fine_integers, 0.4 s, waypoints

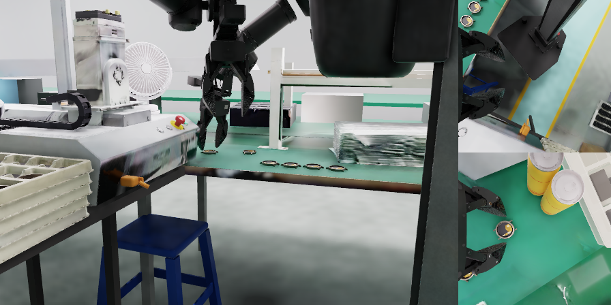R 555 -119 22, 20 -3 -98, -10 -99 1, 59. L 259 128 173, -20 17 -96, 64 77 0, 59. Camera -342 827 277, 64 -74 -21, -76 -65 0
55453,-11900,2157,31032,-1619,3231,5902,25888,12789,17262,-9844,-27145,-1344,5916

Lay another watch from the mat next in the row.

55434,-11932,1105,31037,-1651,3246,5938,25879,12799,17258,-9841,-27146,-1342,5930
